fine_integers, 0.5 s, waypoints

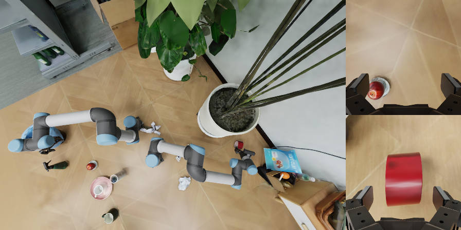R 771 -570 100, 42 39 -82, 67 -74 -1, 72. L -539 288 365, 1 0 -100, 93 37 1, 85. Camera 222 -190 1437, 12 19 -97, 85 -53 0
77120,-57037,10029,-26182,-9981,-8221,7197,-53870,28806,36510,17548,26002,85,8482

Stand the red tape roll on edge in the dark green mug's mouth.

78437,-55973,7554,-26202,-9994,-8219,7200,-53869,28814,36519,17532,26010,98,8496
